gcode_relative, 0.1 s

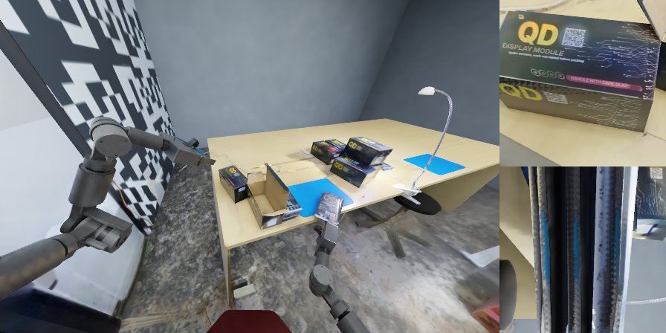R 471 -383 20, 84 -54 0, 0 0 100, 57. L 554 185 319, 62 -50 -61, -69 -71 -12, 74. Base. Camera 54 1 609, 83 0 -56, 1 -100 0

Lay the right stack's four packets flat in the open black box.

T1 G91 G1 X4.1 Y-6.8 Z-0.6 A0.2 B-0.1 C-0.1 S58.1
